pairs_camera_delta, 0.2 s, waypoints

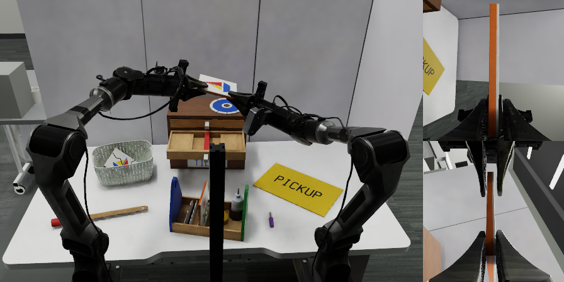R 57 -123 1054, -84 -44 31, 25 -84 -48, 8. L -26 -146 1048, 88 -1 47, 26 -83 -49, 14. Camera 870, 0 -84 -54

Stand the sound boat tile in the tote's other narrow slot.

R: position x=+0 y=-1 z=+0 rotation rx=+0.0 ry=-0.1 rz=-0.1 grip=-8 | L: grip=-14
